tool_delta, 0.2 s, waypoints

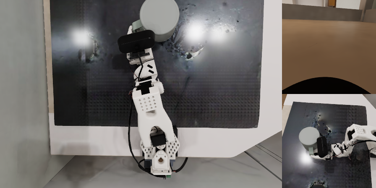R -57 507 130, -24 -1 97, -97 4 -24, 7. Camera 544, -6 100 -8, 100 6 0

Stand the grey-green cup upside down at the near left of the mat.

R498500500500500500493
